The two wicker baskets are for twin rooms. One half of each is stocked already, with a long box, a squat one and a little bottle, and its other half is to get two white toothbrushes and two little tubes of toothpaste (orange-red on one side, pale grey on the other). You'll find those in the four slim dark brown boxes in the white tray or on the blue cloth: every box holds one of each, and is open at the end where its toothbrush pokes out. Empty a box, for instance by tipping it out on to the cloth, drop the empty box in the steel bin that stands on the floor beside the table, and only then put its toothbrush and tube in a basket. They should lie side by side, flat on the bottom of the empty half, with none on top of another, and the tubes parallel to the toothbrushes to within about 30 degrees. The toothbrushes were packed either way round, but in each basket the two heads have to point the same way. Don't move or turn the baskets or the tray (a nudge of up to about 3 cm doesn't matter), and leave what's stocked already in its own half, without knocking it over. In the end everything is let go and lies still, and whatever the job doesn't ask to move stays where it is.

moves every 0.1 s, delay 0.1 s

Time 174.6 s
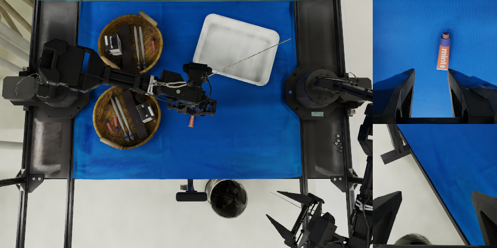C582 R564689219426554541548499588069 L504722292496600501599504487031

L508513492
L505511494
L505507494499501498500
L503506494
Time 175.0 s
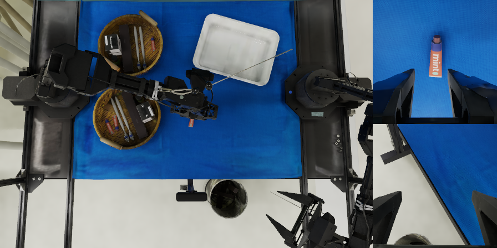C582 R564689219426554541548499588069 L506729290497600501599503486031

L502504493
L501504493
L501504494
L501504494
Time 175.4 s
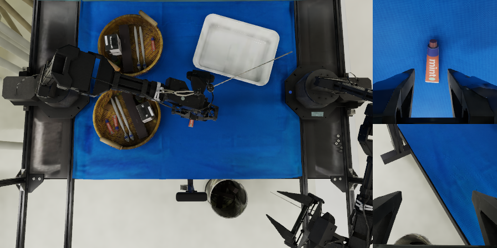C582 R564689219426554541548499588069 L507732290497600501599503486031

L500502494
L500500494
L500497494
L500496494
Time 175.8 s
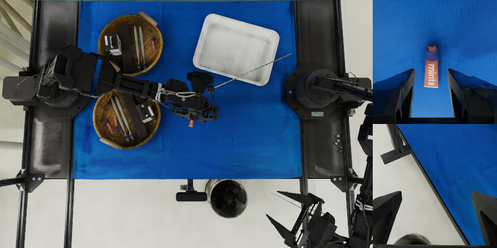C582 R564689219426554541548499588069 L507734290497600501599503486031

L500495494
L500496494
L501495495
L501495498
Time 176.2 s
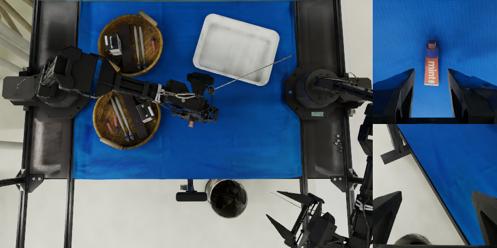C582 R564689219426554541548499588069 L507734289497600501599503485031

L501496499
L501496500
L501496500
L501496500
L501497500
L502497500
L502497500
L501497500
L501497500
L501498500
hold
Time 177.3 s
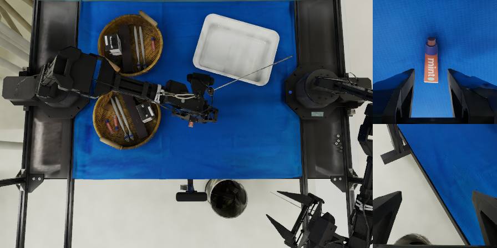C582 R564689219426554541548499588069 L507733288498600501599502485031

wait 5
L500503501
L499508501
L499515501
L497523501
L495526501
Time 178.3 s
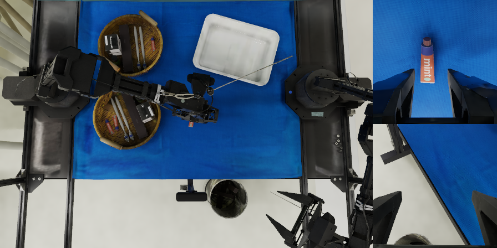C582 R564689219426554541548499588069 L508734288500600500599500485031

L494526501501501503500
L494521501501501503500
L493518502501500503500
L493516502501500504500
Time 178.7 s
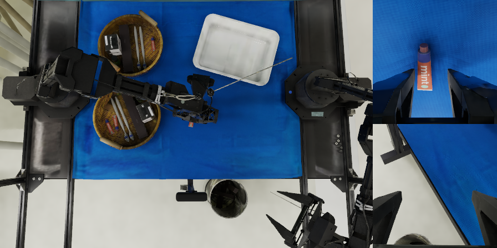C582 R564689219426554541548499588069 L508736288502600500599498485031

L494514501501500504500
L494514501501500504468
L494514501501500503468
L496510500501501502483
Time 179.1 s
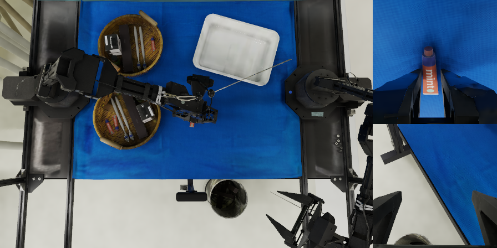C582 R564689219426554541548499588069 L508738288500600501599500485013

L496509500500501502488
L496508500500501502488
L497508501500500502488
L496508501
L497507501
L496505501
L497503501
L497488501
L497473500
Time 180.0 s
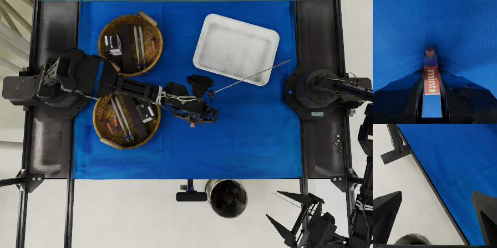C582 R564689219426554541548499588069 L507738288499600501599501485013

L500459500
L505447498
L508453499499500495490
L507465499499500495490
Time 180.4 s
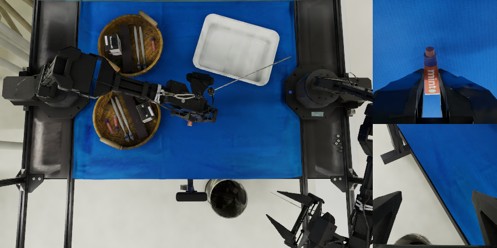C582 R564689219426554541548499588069 L505731289494600502599506485013

L506477499499500496490
L506481499499500496490
L506482498499500496490
L506483499499500496490
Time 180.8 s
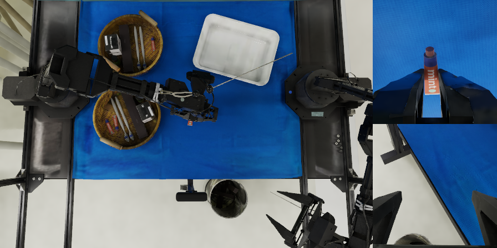C582 R564689219426554541548499588069 L505728289495600502599506485013

L507482499499500496490
L507482498499500496490
L505486499499500496490
L503492499
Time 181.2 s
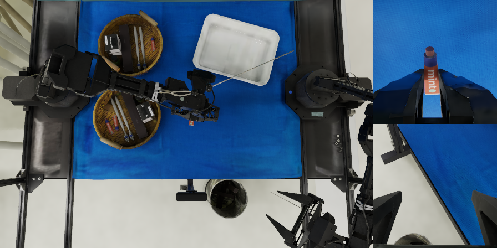C582 R564689219426554541548499588069 L506725288497600502599503485013

L501496500
hold
hold
hold
L499502501
hold
hold
L499502501
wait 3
L497494505
L494488509500499501490
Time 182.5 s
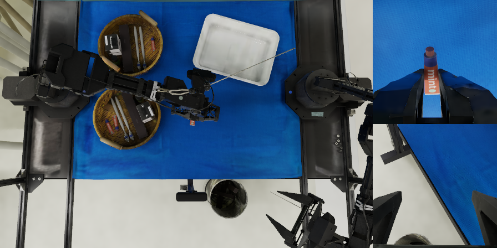C582 R564689219426554541548499588069 L507723288499600501599501485013

L487476521500497501490
L482468533500494500490
L479476540500494500490
L479486541500494500490
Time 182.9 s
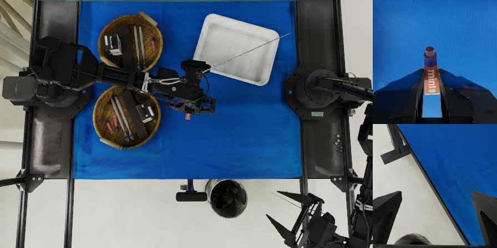C582 R564689219426554541548499588069 L502715294499600501599501488013

L478495539500495501490
L487498526500497500490
L486500525500497500490
L482502529500497500490
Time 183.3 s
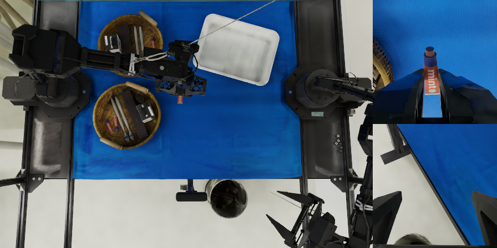C582 R564689219426554541548499588069 L495711306499600501600501493013

L479502536500496501490
L485503531500496501490
L484504530500496501490
L481504530500496501490
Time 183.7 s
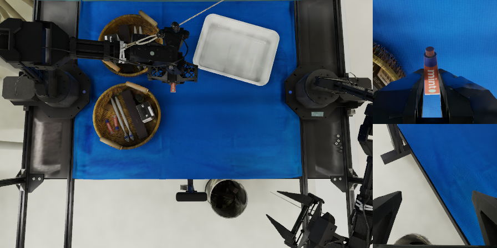C582 R564689219426554541548499588069 L489711316499600501600501497013

L479503536500495501490
L484503529500496501490
L484504529500497501490
L482505531500497501490
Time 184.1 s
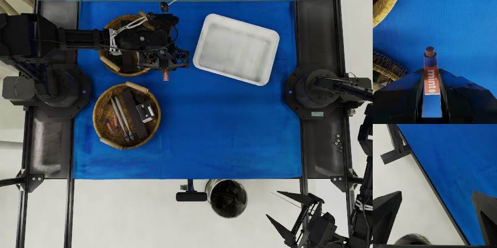C582 R564689219426554541548499588069 L482711326499600501600501502013

L478505537500495501490
L484504529500496500490
L483505529500496501490
L482505531500497501490
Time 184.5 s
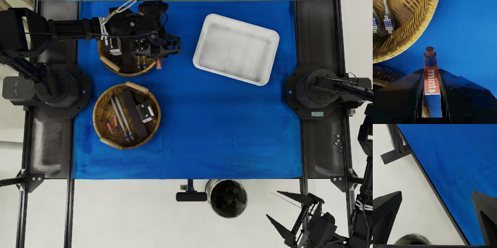C582 R564689219426554541548499588069 L476711336499600501600501506013

L478505536500496502490
L483505529500496501490
L483508528500496501490
L481511530500496501490
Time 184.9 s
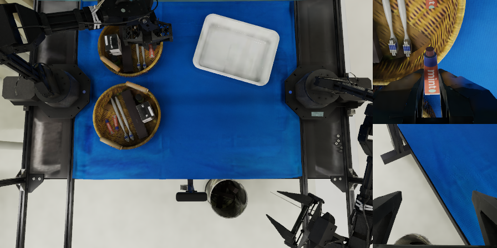C582 R564689219426554541548499588069 L469711346500600501600500510013

L480512532499496502490
L485524526499497502490
L490536517
L493540511499499502490
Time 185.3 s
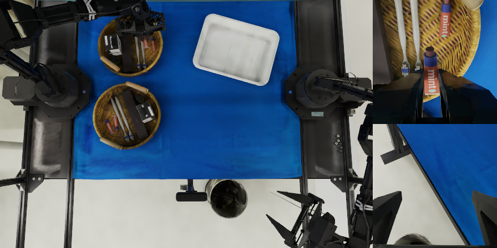C582 R564689219426554541548499588069 L463715355501600501599499513013

L495546506499499503490
L496549503499499503490
L496546501498499503490
L496537501498500503490
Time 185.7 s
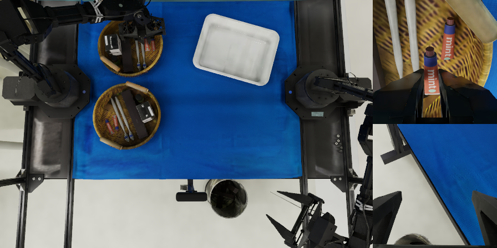C582 R564689219426554541548499588069 L463726357501600502599499514013

L496531500498500503490
L496523501499499503490
L495517500498499503490
L495513500498499503490
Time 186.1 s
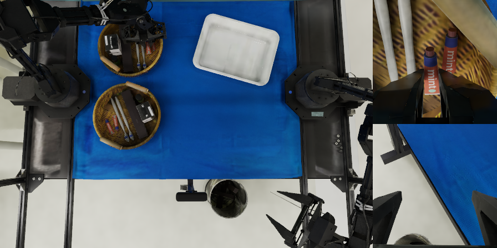C582 R564689219426554541548499588069 L463732357501600502599499514013

L495512499498499503490
L495512500498499503490
L495512500498499503490
L496509500499499502514
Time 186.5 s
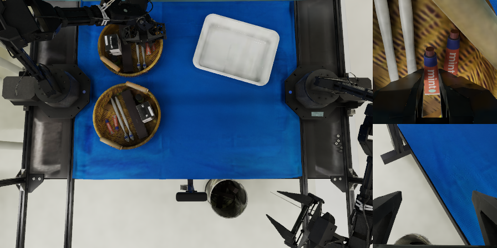C582 R564689219426554541548499588069 L463734357500600501599500514013

L498505500499500501506
L499503500
hold
hold
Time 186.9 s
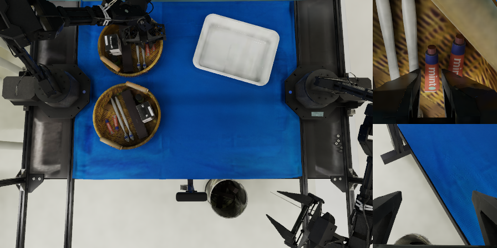C582 R564689219426554541548499588069 L462735357499600500599501515019

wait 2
L500494500
L500488500
L501470501
L503453502
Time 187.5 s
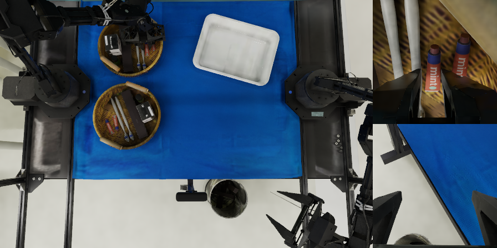C582 R564689219426554541548499588069 L461734356496600498599504514018

L502437503502500497500
L498431504502500497500
L488436504502500497540
L479442505502500498540
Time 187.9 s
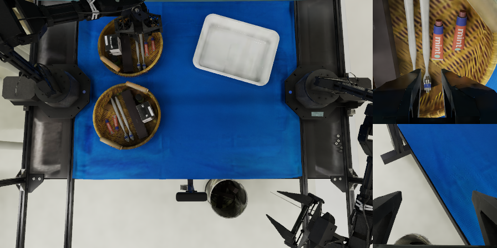C582 R564689219426554541548499588069 L459717356496600498599504514025

L480457505502499498537
L485470504502499498518
L494482503502500497507
L499488503502500497500
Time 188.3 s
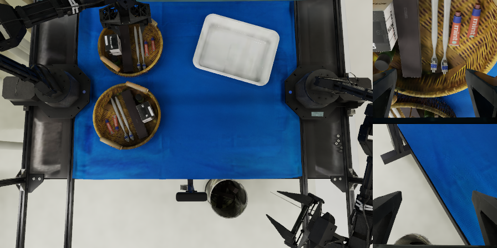C582 R564689219426554541548499588069 L452705357497600499599504515069

L500493501
L501494501
L501495500
L501495501
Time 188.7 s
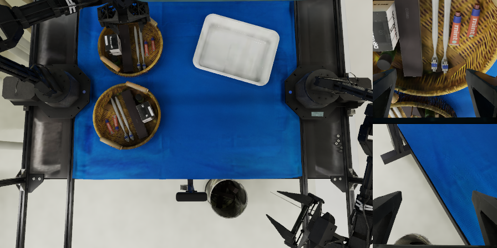C582 R564689219426554541548499588069 L452704357497600499599503515069

L501496501
L501498500
L501498501
hold
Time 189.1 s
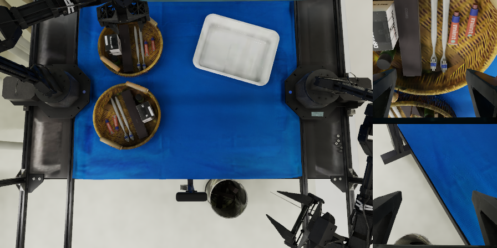C582 R564689219426554541548499588069 L452703357498600500599501515069

hold
hold
hold
hold
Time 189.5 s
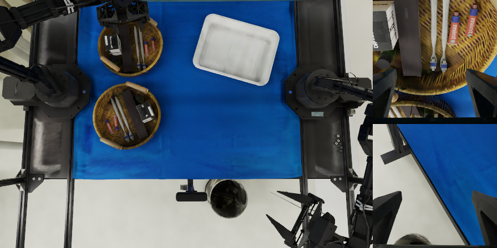C582 R564689219426554541548499588069 L452703357499600500599501515069

hold
hold
hold
hold
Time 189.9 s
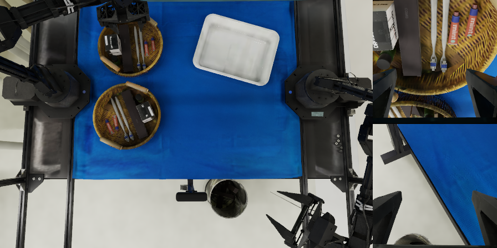C582 R564689219426554541548499588069 L452703357499600500599501515069

hold
hold
hold
hold
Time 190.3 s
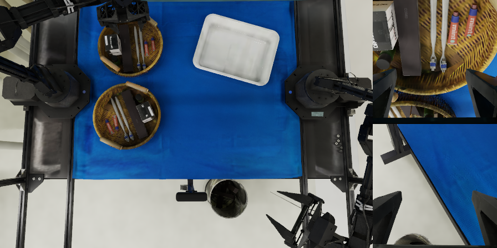C582 R564689219426554541548499588069 L452703357499600500599501515069

done
